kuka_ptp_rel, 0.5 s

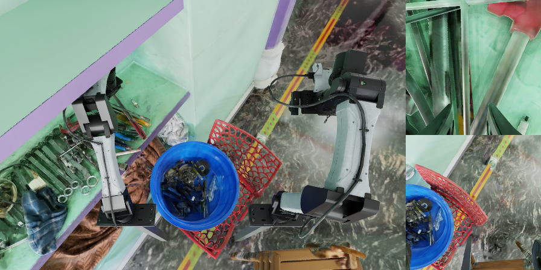R joints -13 76 99 -84 -6 -11, 273 -325 306, 47 0 -88, -1 -100 -1, 98. L joints 10 140 134 -76 -17 -50, 490 412 89, 9 31 -95, 87 -48 -8, 28. Camera -146 6 868, 49 -1 -87, 0 -100 1

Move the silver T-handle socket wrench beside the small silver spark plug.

L: PTP_REL {A1 2.25, A2 -0.06, A3 -0.50, A4 2.14, A5 2.69, A6 1.07}
L: GRIP(27.8)
